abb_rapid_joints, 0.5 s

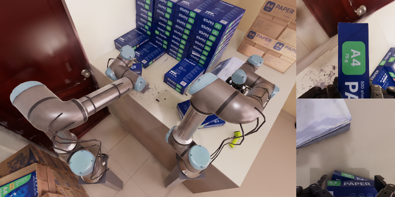R joints 38 -80 103 -113 -90 -162, 438 -643 182, 0 0 -100, -94 -35 0, 88. L joints 49 -82 101 -128 -66 47, 612 93 273, 49 12 -86, 86 7 50, 51. Camera -190 -11 1082, 56 -4 -83, -5 -100 1
T_ROB_R: MoveAbsJ [38.2,-79.9,102.6,-112.8,-89.8,-162.2], vmax, fine, tool0;
T_ROB_R: g_MoveTo 87.6;
T_ROB_L: MoveAbsJ [48.9,-81.9,101.4,-128.0,-66.0,47.4], vmax, fine, tool0;
T_ROB_L: g_MoveTo 50.5;

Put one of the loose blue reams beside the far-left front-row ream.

T_ROB_L: MoveAbsJ [49.3,-81.8,100.1,-127.3,-66.3,47.6], vmax, fine, tool0;
T_ROB_L: g_MoveTo 12.5;
